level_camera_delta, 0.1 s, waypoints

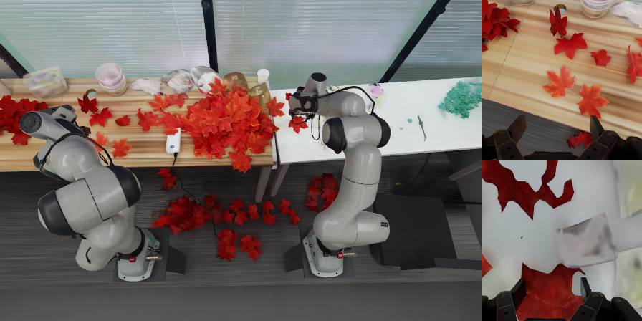R 358 1313 856, -3 100 -1, 99 3 -17, 73. L -695 1055 589, -15 91 38, 95 3 30, 87. Camera 1323, 2 91 41, 100 -2 0

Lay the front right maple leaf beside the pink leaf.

R506498502501499497487 L511520492497503495501
